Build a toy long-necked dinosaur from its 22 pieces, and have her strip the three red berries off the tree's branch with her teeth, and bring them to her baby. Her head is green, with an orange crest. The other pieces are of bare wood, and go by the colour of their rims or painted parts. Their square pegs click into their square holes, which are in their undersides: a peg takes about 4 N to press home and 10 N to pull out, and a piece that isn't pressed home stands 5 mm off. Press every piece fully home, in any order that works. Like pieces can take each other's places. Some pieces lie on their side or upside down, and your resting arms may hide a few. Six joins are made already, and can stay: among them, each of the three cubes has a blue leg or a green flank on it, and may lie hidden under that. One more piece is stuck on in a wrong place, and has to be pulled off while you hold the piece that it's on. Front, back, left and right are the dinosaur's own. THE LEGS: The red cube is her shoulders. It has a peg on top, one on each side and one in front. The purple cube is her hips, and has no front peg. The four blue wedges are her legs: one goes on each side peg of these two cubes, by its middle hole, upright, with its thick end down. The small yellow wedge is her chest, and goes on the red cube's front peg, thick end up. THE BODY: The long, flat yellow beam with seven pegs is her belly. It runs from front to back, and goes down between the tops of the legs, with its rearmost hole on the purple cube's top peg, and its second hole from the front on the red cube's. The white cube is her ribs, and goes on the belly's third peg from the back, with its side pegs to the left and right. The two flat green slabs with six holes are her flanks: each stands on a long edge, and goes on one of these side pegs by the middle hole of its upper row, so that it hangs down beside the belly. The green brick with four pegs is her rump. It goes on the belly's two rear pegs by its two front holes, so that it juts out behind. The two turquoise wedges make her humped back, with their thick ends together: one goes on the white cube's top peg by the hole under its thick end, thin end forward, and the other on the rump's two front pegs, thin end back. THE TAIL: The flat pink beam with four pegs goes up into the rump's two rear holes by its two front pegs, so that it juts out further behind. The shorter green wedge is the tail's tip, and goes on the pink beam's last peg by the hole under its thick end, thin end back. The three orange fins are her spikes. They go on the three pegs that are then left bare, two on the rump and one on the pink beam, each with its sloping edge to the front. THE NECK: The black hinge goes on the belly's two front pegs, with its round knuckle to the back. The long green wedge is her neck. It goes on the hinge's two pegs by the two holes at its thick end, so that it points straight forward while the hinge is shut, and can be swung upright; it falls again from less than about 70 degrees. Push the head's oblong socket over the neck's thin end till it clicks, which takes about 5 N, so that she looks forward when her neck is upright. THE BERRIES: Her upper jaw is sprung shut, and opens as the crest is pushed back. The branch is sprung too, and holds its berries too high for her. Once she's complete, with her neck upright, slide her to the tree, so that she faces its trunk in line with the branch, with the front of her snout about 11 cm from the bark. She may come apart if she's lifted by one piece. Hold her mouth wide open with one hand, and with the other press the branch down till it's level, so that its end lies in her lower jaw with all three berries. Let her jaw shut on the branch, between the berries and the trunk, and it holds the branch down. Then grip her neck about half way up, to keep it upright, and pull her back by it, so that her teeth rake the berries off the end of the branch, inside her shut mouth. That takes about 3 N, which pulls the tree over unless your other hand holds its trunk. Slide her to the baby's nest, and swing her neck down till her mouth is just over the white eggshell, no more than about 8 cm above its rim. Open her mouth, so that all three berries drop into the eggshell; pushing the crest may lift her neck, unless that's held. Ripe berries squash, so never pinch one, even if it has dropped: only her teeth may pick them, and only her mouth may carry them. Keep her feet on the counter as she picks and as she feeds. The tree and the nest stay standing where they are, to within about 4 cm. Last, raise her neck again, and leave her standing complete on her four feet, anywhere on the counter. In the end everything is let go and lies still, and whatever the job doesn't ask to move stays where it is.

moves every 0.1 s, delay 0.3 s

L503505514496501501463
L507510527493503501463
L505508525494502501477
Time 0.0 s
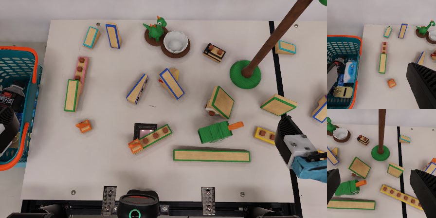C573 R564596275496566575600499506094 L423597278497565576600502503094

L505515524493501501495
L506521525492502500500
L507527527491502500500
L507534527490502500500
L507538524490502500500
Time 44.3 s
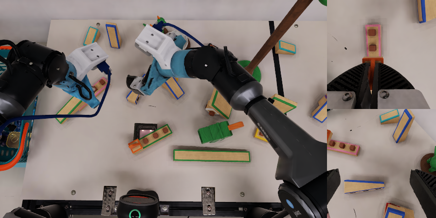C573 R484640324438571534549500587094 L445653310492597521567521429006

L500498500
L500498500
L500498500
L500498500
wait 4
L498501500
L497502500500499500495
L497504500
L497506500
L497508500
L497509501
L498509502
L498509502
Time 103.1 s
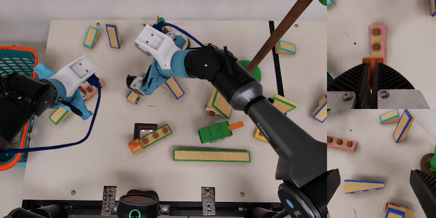C573 R484640324438571534549500587094 L440655308492592538567533434006

L499511500
L499511500
L499511500
L499510500
L499510500
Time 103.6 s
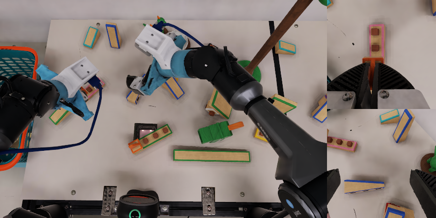C573 R484640324438571534549500587094 L440657308492592538567533434006

L498511500
L498511500
L498511499
L498510499
L497510499
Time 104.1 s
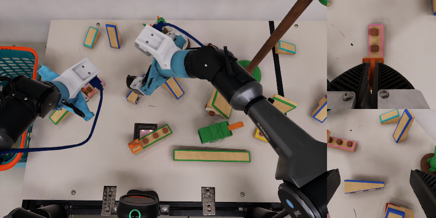C573 R484640324438571534549500587094 L440659308492592538567533434006

L497510499
L496510499
L496510499
L496510499
L497510498
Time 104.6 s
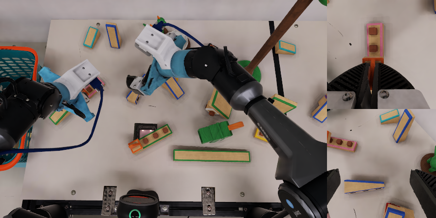C573 R484640324438571534549500587094 L439660308492592538567533434006

L497510498
L497509498
L496509499
L496509499
L497509499
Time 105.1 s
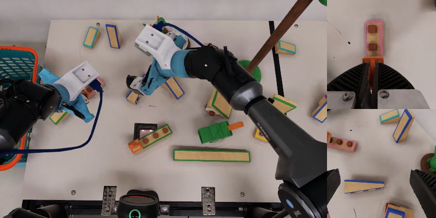C573 R484640324438571534549500587094 L439661307492592538567533434006

L498509499
L498510499
L498510499
L498510499
L498510499
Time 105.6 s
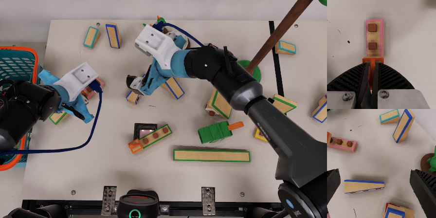C573 R484640324438571534549500587094 L438662307492592538568533434006

L498509499
L497508499
L497507499
L498507499
L498507499
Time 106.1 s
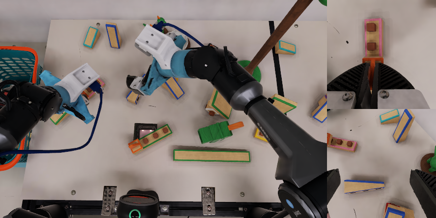C573 R484640324438571534549500587094 L438663307492592538567533434006

L498507499
L499507498
L498507498
L498506499
L499506499
L499506499
L499506499
L499506499
L498506499
L499505499
L499504499
L499503499
L499503499
L499503499
L499503499
L499502499
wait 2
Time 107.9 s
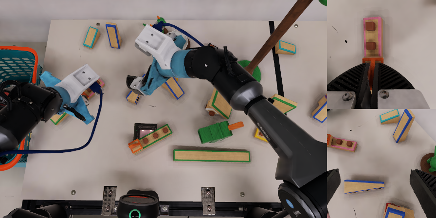C573 R484640324438571534549500587094 L438664307492592537567533434006

hold
L498501500
L496502500
L497502500
L497501500
L498501500
L498501501
L498500501
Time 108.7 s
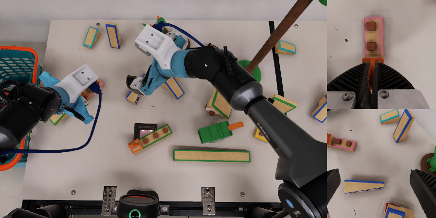C573 R484640324438571534549500587094 L437665307492592537568533434006

L497500501
L497500501
L497501501
L498500501
L499500502
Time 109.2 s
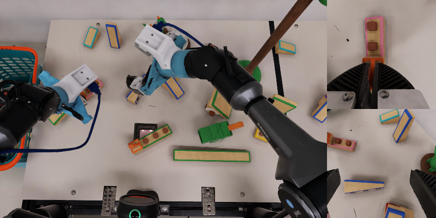C573 R484640324438571534549500587094 L436665308491592538567533433006

hold
hold
hold
hold
hold
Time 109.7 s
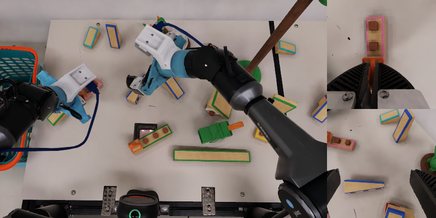C573 R484640324438571534549500587094 L435665308491592537567533433006

hold
hold
hold
hold
L500500500498499499495
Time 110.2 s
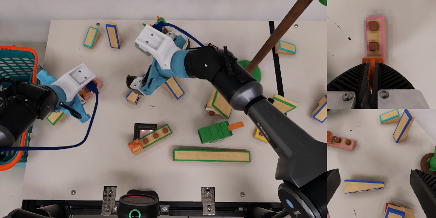C573 R484640324438571534549500587094 L435665308492592537567533433006

L499500501497499497495
L499501500495499495495
L499501499494500494495
L499501498493500493495
L499502498492500493495
L500502498492500493495
L500503498492501493495
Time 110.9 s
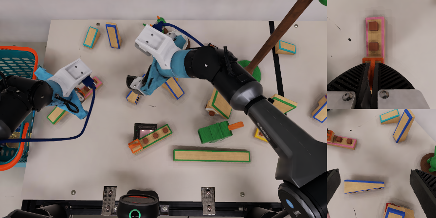C573 R484640324438571534549500587094 L435665309498595532570525433006

L500502498492501493495
L500502498492501493495
L500502497493501494495
L501501497494501494495
L501505496495501496495
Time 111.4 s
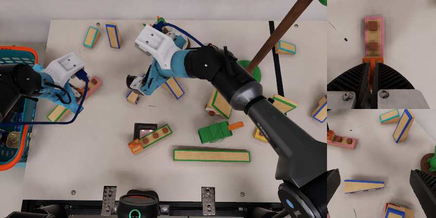C573 R484640324438571534549500587094 L434665310508597522572510431006

L501508495496501498495
L501511493496501500495
L501513491495500500495
L501515489495500500495
L501516487494501500495
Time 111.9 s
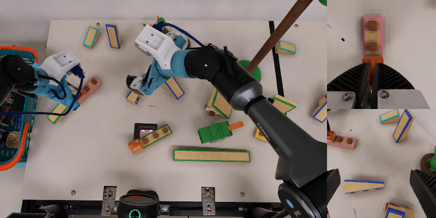C573 R484640324438571534549500587094 L434666310512597519572504431006

L501518486494501500495
L501519485493501500495
L501519485493501500495
L501519485493501500495
L501518485493501501495
L501518485493501501495
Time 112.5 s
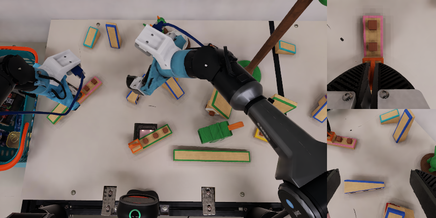C573 R484640324438571534549500587094 L434666310512598518572504431006

L501518485493500500495
L501519485493501501495
L501511490496501501495
L501502495499500500495
L501499496
L501496496499501501495
L501497496
L501497496
L501497497
L501497496
L501497497
L501497497
L501497497
L501497497
L501497497
L501498497
L501498498
L501498498
L501498498
L501498498
L501498498
L501498498
L501499499
L500499500
hold
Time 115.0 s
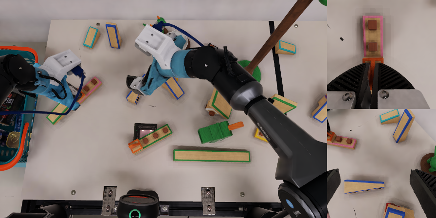C573 R484640324438571534549500587094 L434666309512598517572504431006

hold
L500499501501500499521
L500499500501500499521
L500499500501500500515
hold
hold
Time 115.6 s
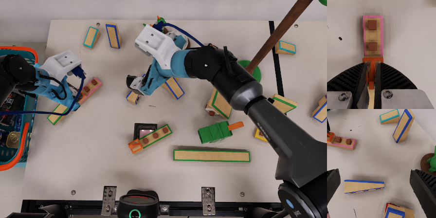C573 R484640324438571534549500587094 L434666309512598518572504430024

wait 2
L498494498
L497486496
L495476495
L493468495
L493476498
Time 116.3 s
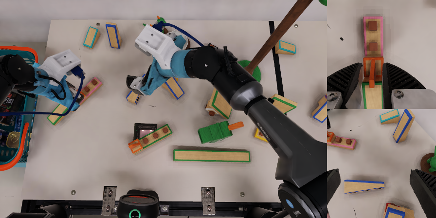C573 R484640324438571534549500587094 L434664308512598518572504430025

L495487500
L497496501
L497498503
L497498503
L497498504
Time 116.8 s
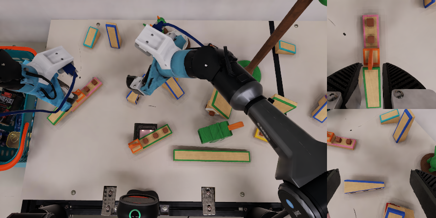C573 R484640324438571534549500587094 L433657306513598517571503429025

L498498503
L498498503
L498499502
L498499502
L498499502
L498499502
L498499502
L498499502
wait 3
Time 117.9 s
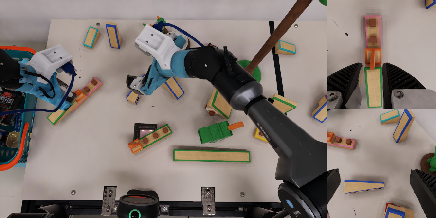C573 R484640324438571534549500587094 L433656307512598518572504430025

hold
R510487493499503500500 L509489493502501499532
R521474487499507500500 L518478486504503499532
R531470481499510500500 L525474479505504499518
R535473478499511499500 L527476475504505498500
R538479478499512499500 L526480474503505498500
R527489485499508499500 L518488482501504499500
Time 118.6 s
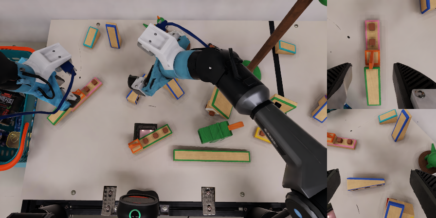C573 R488634320440571537553501585094 L437650305513596523570507429056

R529495485499509499500 L520491480501504499500
R533498482498510499500 L523492477501505499500
R539499478498513499500 L527490473501506499500
R530497486500510500500 L520494479500504499500
R530496486500510500500 L520499478499504499500
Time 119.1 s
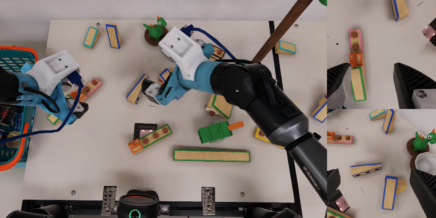C573 R500628312446572544564501577094 L446642297516595526566509425056

R534494485501511500500 L524503476499505499500
R539493482501514500500 L529504472499506499500
R529495487500510500500 L521504480499504499500
R516498494500506500500 L521508481499504500500
R507500497 L525513479498504500500
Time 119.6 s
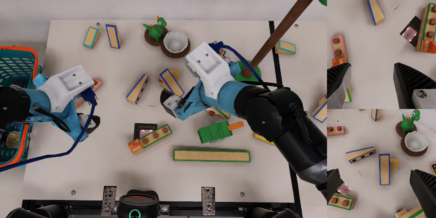C573 R514626304454572552576502565094 L457640287520595524560508420056

R504501498 L528516477498505500500
R504501499 L530520479498505500500
R503501499 L529522481498504501500
R503501499 L528523484498504501500
R504501499 L520519490499503501500
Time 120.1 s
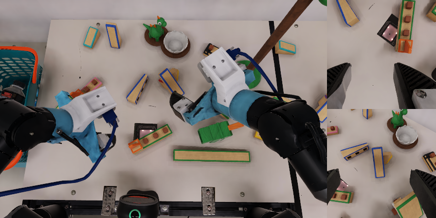C573 R516625303456572553578502562094 L467645277521596519554505416056

R503501499 L516518493499502501500
R503501499 L514517494499502501500
R503501499 L514517494
R503501499 L512516494499502502500
R503501499 L510514496
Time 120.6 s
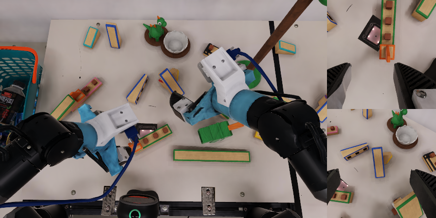C573 R516625303456572553578502562094 L473651273520597516551504414056

R503500499 L508513497
R502500499 L508512497499501501500
R502500499 L508511496
R502500500 L508511496
L507510497500502500500
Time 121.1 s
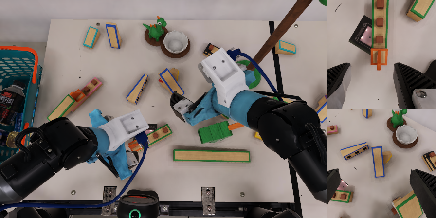C573 R517625303456572553578502562094 L477655270518597514550503413056

L505508499
L503507500
L502506499
L502505499
L502505499
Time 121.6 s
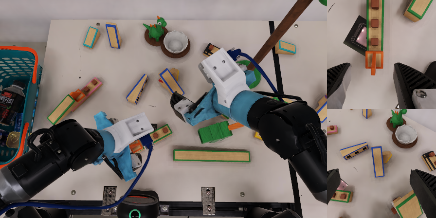C573 R517625303456572553579502562094 L478656270518598513549503413056

L503505499
L503505499
L502505499
L502505500
L502505500
L502505500
L502505500
L502505500
L502504499
L502503499
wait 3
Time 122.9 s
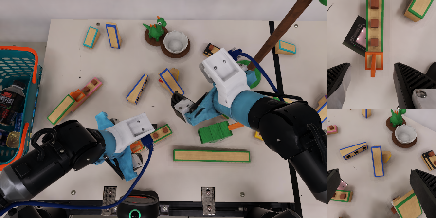C573 R517625303456572553579502562094 L479658270518597513549503413056

L502509501
L503517502
L504519502
L504517502
L504511502
L504508501
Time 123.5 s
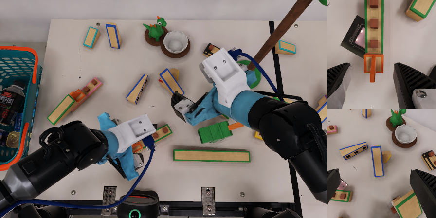C573 R517625303456572553579502562094 L479662270517598513548504412056

L504508501
L504508501
L503508500
L503508500
L503508500
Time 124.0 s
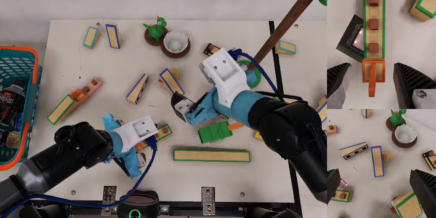C573 R517625303456572553579502562094 L480666271517598514548504412056

L503505500
L502502500
L501500499500500500460
L501500499500500500460
L501500499500500500460
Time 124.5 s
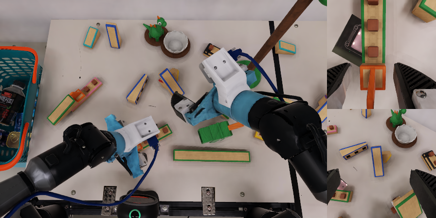C573 R517625303456572553579502562094 L481669271517598514548504412056

L500500500500500500470
L500500500500500500470
L500500500500500500470
hold
hold
